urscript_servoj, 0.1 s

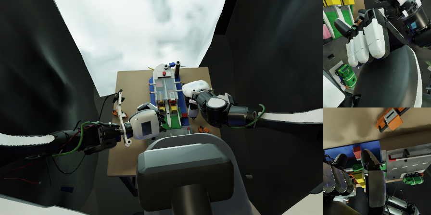R joints -22 -67 48 -77 -48 25, 424 -93 50, -11 55 -83, -99 -7 8, 29, tips 43 100 66, 46 46 72, 22 75 5, 35 74 -9, 46 75 -28. L joints 46 -50 42 37 -39 97, 377 72 94, 26 -17 -95, 1 -98 17, 33, tips 39 -103 73, 39 -44 75, 22 -73 14, 35 -74 -2, 50 -73 -16. Camera 22 43 765, 51 -3 -86, -4 -100 1
servoj([-0.3857, -1.1652, 0.8361, -1.3446, -0.8355, 0.4376]) # right
rq_move(177) # right
set_thumb([0.043, 0.100, 0.066]) # right
set_index([0.046, 0.046, 0.072]) # right
set_middle([0.022, 0.075, 0.005]) # right
set_ring([0.035, 0.074, -0.009]) # right
set_little([0.046, 0.075, -0.028]) # right
servoj([0.8009, -0.8745, 0.7352, 0.6486, -0.6894, 1.7004]) # left
rq_move(164) # left
set_thumb([0.039, -0.103, 0.073]) # left
set_index([0.039, -0.044, 0.075]) # left
set_middle([0.022, -0.073, 0.014]) # left
set_ring([0.035, -0.074, -0.002]) # left
set_little([0.050, -0.073, -0.016]) # left

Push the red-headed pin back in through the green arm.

servoj([-0.3811, -1.1610, 0.8330, -1.3291, -0.8226, 0.4450]) # right
rq_move(163) # right
rq_move(171) # left
